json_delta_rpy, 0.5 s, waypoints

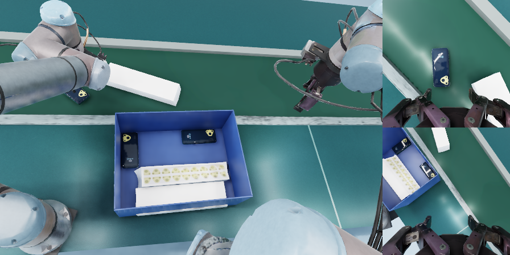R 519 -304 308, 1 0 -100, 97 -26 1, 87. L 474 400 70, 0 0 -100, 91 -41 0, 87. Camera 22 -3 862, 47 -2 -88, 26 -95 16

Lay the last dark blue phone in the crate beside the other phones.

{"right": {"position": {"x": -0.5, "y": -0.3, "z": 0.1}, "rotation": {"roll": 0.0, "pitch": 0.1, "yaw": -0.1}}, "left": {"position": {"x": -2.8, "y": 64.0, "z": -31.0}, "rotation": {"roll": 0.0, "pitch": 0.0, "yaw": 2.5}}}
